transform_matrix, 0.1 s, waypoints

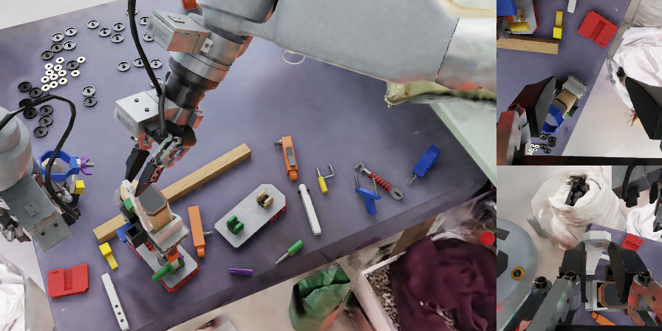R 505 42 420, -23 64 -73, 95 32 -2, 22. L 587 195 272, 18 5 -98, -29 96 0, 64. Camera 107 52 1030, 50 -23 -84, -42 -91 0
right matrix: -0.220 0.949 -0.228 0.505 0.699 0.316 0.641 0.042 0.680 -0.018 -0.733 0.420; gripper: 0.022
left matrix: -0.940 -0.289 0.184 0.587 -0.284 0.957 0.052 0.195 -0.191 -0.003 -0.982 0.272; gripper: 0.064

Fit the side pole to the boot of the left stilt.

right matrix: -0.213 0.949 -0.233 0.523 0.683 0.315 0.659 0.055 0.698 -0.018 -0.716 0.398; gripper: 0.009
left matrix: -0.939 -0.289 0.186 0.587 -0.284 0.957 0.051 0.195 -0.193 -0.005 -0.981 0.272; gripper: 0.063
